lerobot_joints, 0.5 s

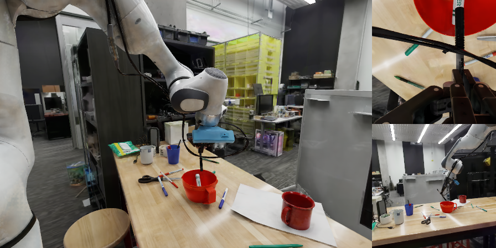R joints -25 3 12 -130 43 144 -84, 583 -68 178, 35 33 -87, -62 78 5, 8. Camera -44 -406 432, 82 54 -20, 54 -84 -1
{"j1.pos": -24.7, "j2.pos": 3.3, "j3.pos": 12.3, "j4.pos": -130.0, "j5.pos": 42.9, "j6.pos": 143.6, "j7.pos": -83.9, "grip.pos": 9}

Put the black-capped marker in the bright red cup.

{"j1.pos": -25.1, "j2.pos": 2.6, "j3.pos": 12.1, "j4.pos": -131.5, "j5.pos": 46.1, "j6.pos": 145.9, "j7.pos": -89.1, "grip.pos": 0}
